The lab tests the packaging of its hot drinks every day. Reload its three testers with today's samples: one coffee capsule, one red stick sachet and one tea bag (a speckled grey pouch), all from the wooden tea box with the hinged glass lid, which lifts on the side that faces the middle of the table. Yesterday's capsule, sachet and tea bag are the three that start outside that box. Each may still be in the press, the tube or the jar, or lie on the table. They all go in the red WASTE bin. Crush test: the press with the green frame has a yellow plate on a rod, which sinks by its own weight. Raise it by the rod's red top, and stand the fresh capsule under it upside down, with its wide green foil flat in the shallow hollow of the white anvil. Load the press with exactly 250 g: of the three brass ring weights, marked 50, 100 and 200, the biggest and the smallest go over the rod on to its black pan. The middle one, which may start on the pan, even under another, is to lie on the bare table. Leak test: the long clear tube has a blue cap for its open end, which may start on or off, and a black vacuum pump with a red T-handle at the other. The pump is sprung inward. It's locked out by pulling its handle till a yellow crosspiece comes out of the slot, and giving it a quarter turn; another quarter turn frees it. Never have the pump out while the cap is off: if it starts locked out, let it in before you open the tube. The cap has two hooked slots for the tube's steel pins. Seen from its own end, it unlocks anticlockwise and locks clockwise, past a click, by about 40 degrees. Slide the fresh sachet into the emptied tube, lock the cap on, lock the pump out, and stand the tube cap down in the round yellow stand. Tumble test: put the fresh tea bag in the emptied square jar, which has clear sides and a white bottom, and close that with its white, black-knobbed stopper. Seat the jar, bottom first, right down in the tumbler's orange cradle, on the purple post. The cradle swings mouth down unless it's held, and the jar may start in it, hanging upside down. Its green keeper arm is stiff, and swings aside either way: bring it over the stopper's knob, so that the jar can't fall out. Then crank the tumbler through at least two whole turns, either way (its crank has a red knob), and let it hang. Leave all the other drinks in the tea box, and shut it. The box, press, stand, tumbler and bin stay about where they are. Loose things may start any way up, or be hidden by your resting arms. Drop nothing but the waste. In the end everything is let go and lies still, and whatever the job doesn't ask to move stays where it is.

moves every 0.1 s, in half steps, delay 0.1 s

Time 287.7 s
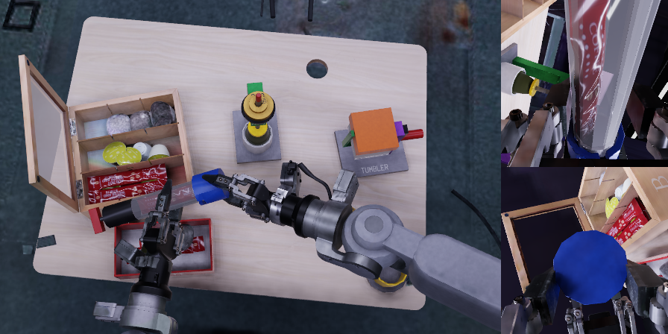C573 R478740317414536538529593477054e619687247 L463745321515511598472405515040e406724169

R514494503502500502490 L498496502
R510496503e505506486 L494498502
R506500504e501508490 L492500503
R506500505 L492502501
R506500505 L492502501
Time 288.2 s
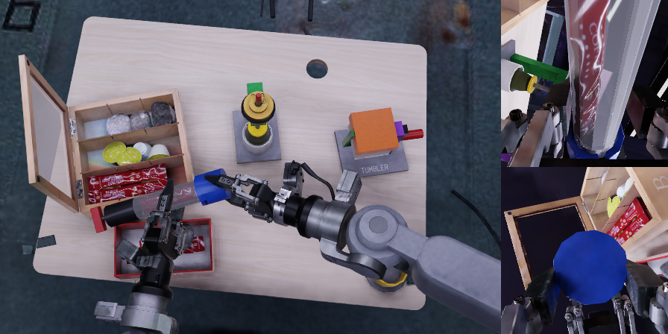C573 R479739317414535537528593478054e620687245 L464744321516510598472405515040e406724169

R506500505 L492502503
R506500505 L492502503
R506500505 L492502501
R504502504 L492502501
R504502504 L492502503
R504500504 L492502503
R504500504 L490502501
R504500504 L490502501
R502502504 L490502503
R502502504 L490502503
R502500504 L490502503
R502500504 L490502503
R502502504 L490502503
R502502504500502498517 L490502503
R502500504500502498517 L492502503
R502500504500502500515 L492502501
R500498500500500502506 L504500498
